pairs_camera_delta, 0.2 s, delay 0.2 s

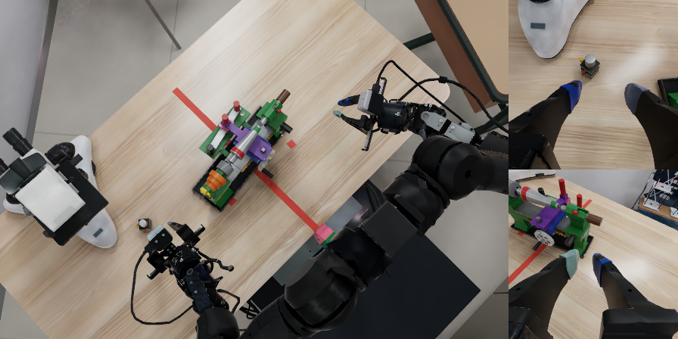R 192 -138 1247, -85 -19 50, 28 -95 11, 17. L -221 151 1304, -53 -44 72, 73 -67 13, 50. Camera 1402, 0 -23 -97

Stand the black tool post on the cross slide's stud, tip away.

R: position x=+24 y=-1 z=+6 rotation rx=-1.9 ry=-5.9 rz=-2.5 grip=+1 | L: position x=-25 y=-9 z=+19 rotation rx=-2.4 ry=-0.4 rz=-7.4 grip=+1
